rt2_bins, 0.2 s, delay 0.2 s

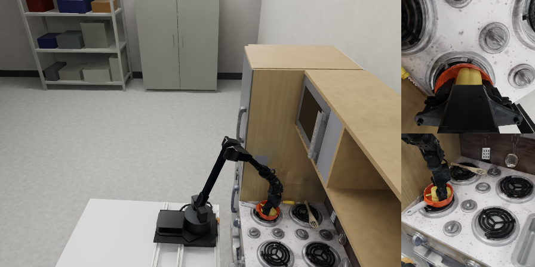R 288 125 49, 0 0 -100, -64 -76 0, 42. Camera 36 -755 970, -3 85 -53, 100 4 0

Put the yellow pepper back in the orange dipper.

0 128 127 128 128 127 128 0
